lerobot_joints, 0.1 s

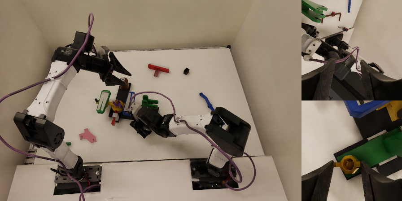R joints 59 93 45 1 6 3, 208 16 47, 43 53 -73, 80 -59 4, 47. L joints -17 97 104 -65 45 -54, 306 67 322, 15 -79 -60, 32 -53 78, 46. Camera -169 -24 945, 51 -1 -86, -4 -100 -1
{"right_j1.pos": 59.2, "right_j2.pos": 93.2, "right_j3.pos": 45.1, "right_j4.pos": 0.9, "right_j5.pos": 5.6, "right_j6.pos": 2.8, "right_grip.pos": 57, "left_j1.pos": -17.1, "left_j2.pos": 96.9, "left_j3.pos": 103.9, "left_j4.pos": -64.9, "left_j5.pos": 45.1, "left_j6.pos": -53.8, "left_grip.pos": 55}

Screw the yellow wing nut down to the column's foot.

{"right_j1.pos": 55.5, "right_j2.pos": 92.4, "right_j3.pos": 43.9, "right_j4.pos": 2.0, "right_j5.pos": -6.1, "right_j6.pos": -11.4, "right_grip.pos": 42, "left_j1.pos": -17.1, "left_j2.pos": 96.9, "left_j3.pos": 103.9, "left_j4.pos": -64.9, "left_j5.pos": 45.1, "left_j6.pos": -53.8, "left_grip.pos": 56}
